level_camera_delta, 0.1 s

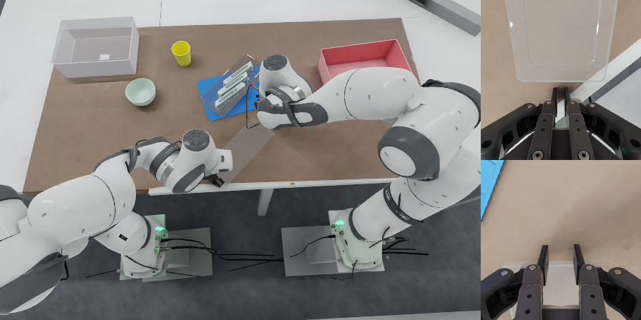R 96 1004 557, 3 100 0, 75 -2 -67, 28. L -127 1014 322, 0 100 0, 75 0 -66, 12. Camera 1026, -2 93 37, 100 2 0

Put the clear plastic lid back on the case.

R495507508499499503500 L500500500500500500501
